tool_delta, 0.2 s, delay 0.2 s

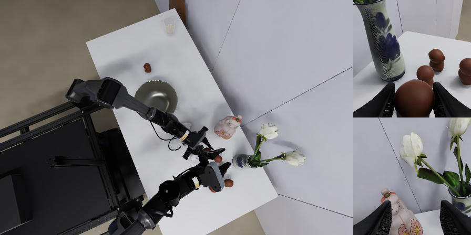R 162 641 13, 82 30 48, 39 30 -87, 48. L 136 809 41, 78 34 -52, -58 11 -81, 36. Camera 953, 0 97 23, 100 0 0

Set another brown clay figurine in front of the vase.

R500500500500500500499 L486543560498499493464
